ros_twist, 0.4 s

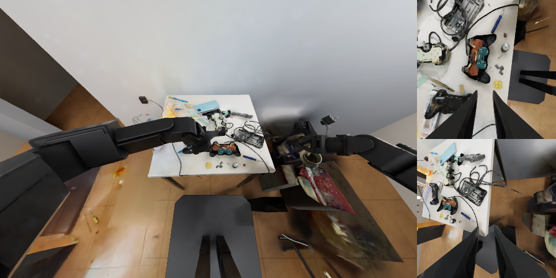R 449 -361 136, 41 44 -80, 14 -90 -42, 27. L 445 28 119, 7 -41 -91, -99 -14 -1, 27. Base. Camera 219 26 583, 50 1 -87, 1 -100 -1

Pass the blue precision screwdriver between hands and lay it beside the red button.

right_twist: {linear: {x: 0.000, y: 0.000, z: 0.000}, angular: {x: 0.00, y: 0.00, z: 0.00}}
right_gripper: {position: 0.027}
left_twist: {linear: {x: 0.003, y: 0.056, z: 0.017}, angular: {x: -0.02, y: 0.01, z: 0.09}}
left_gripper: {position: 0.028}
cmd_vel: {linear: {x: 0.000, y: 0.000}, angular: {z: 0.000}}
